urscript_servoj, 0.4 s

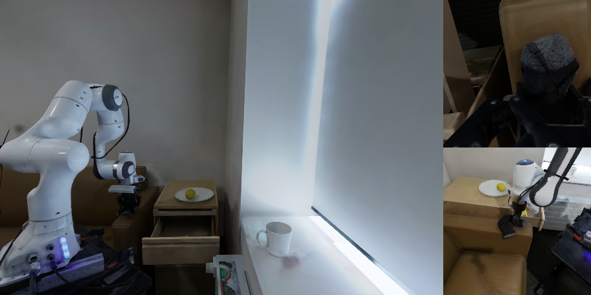R joints 33 36 1 -129 -4 167 5, 432 297 192, 2 1 -100, -52 85 0, 50. Camera -200 -848 732, 79 60 -13, 61 -79 2
servoj([0.5788, 0.6359, 0.0133, -2.2540, -0.0706, 2.9199, 0.0844])
rq_move(111)

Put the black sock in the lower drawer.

servoj([0.5745, 0.5376, 0.0196, -2.3088, -0.0639, 2.8521, 0.0834])
rq_move(225)
